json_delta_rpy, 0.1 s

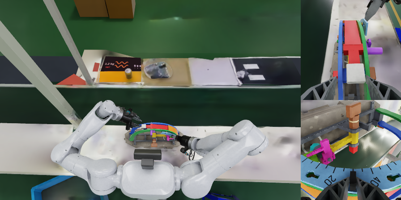R 293 -145 202, 47 65 -59, -3 68 73, 7. L 345 75 280, -1 -73 -68, -100 0 2, 35. Camera -124 -32 1317, 53 4 -85, 3 -100 -2

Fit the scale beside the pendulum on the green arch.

{"right": {"position": {"x": 1.5, "y": 0.0, "z": 0.1}, "grip": 0.00}, "left": {"grip": 0.42}}
